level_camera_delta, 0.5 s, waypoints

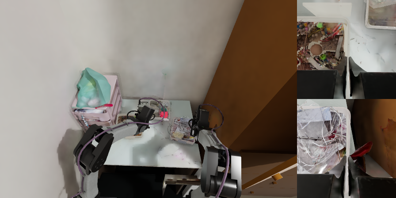R 273 807 459, 18 76 62, 97 -2 -26, 3. L -41 811 522, -1 70 72, 100 2 0, 3. Camera 868, 0 74 67, 100 1 0

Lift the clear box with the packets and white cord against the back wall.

R522502637507480500497 L508505603496504498497
